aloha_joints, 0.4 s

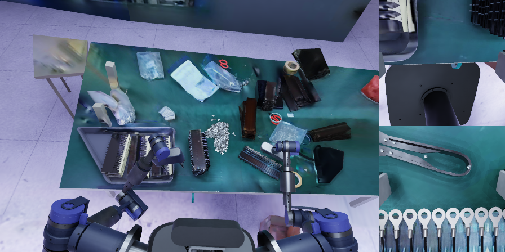R joints 119 -76 -76 -81 -4 93 28, 599 -478 20, 32 -21 -92, -53 -85 1, 86. L joints 49 102 -66 -99 -23 127 -63, 417 125 179, 3 -23 -97, 9 -97 24, 86. Camera -99 46 1339, 56 1 -83, 4 -100 2
[0.851, 1.772, -1.147, -1.728, -0.395, 2.208, -1.104, 0.96, 2.079, -1.320, -1.325, -1.408, -0.067, 1.623, 0.496, 0.96]

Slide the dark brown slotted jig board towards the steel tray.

[0.851, 1.770, -1.147, -1.723, -0.397, 2.213, -1.103, 0.93, 2.079, -1.326, -1.322, -1.411, -0.067, 1.634, 0.497, 0.95]
